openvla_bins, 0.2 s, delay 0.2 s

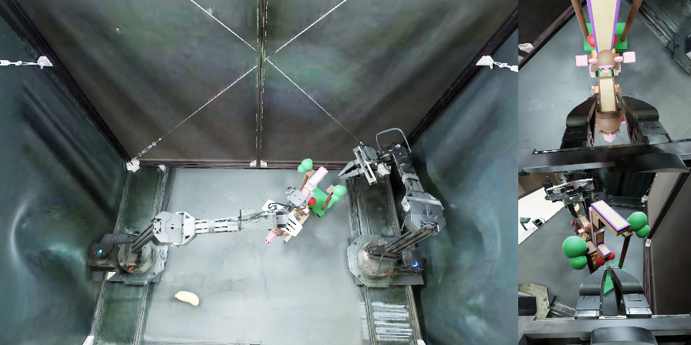R 319 13 1139, -88 40 25, -27 -86 43, 2. L 106 167 1116, 32 6 95, 74 60 -29, 30. Camera 1241, 2 -45 -89

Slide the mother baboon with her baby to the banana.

128 128 128 128 128 128 11 117 138 123 128 128 128 0
